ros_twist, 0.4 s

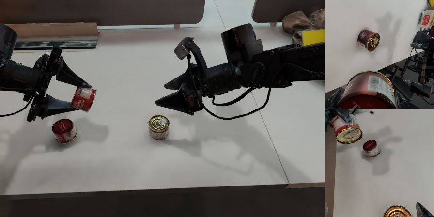R 312 -26 148, 9 91 -40, 92 -23 -32, 87. L 303 159 155, 14 -82 -56, 33 -50 80, 52. Camera -91 -8 533, 68 -2 -73, -3 -100 0

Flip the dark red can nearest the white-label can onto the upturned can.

right_twist: {linear: {x: 0.011, y: 0.014, z: -0.082}, angular: {x: -0.69, y: 0.05, z: -0.01}}
right_gripper: {position: 0.088}
left_twist: {linear: {x: -0.002, y: 0.102, z: -0.062}, angular: {x: 0.73, y: -0.04, z: -0.03}}
left_gripper: {position: 0.038}
